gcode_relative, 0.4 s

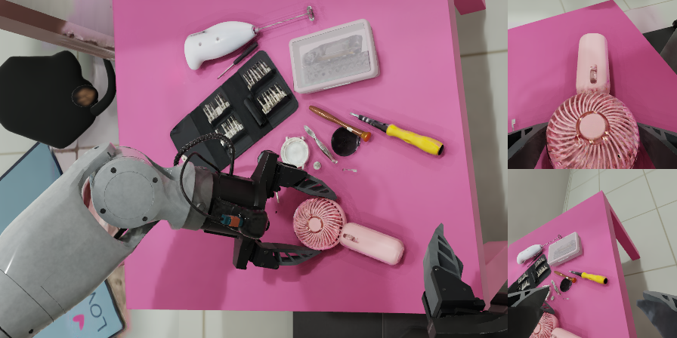R 244 -138 180, 70 39 -60, 2 -85 -53, 79. L 242 86 28, -19 -61 -77, -95 30 -1, 68. Camera 290 -201 701, 3 50 -87, 2 -87 -50

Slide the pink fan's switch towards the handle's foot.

T1 G91 G1 X-2.5 Y27.1 Z-2.9 A11.5 B4.8 C-1.4 S72.0
T2 G91 G1 X-0.2 Y0.1 Z6.4 A0.4 B0.6 C1.4 S27.3
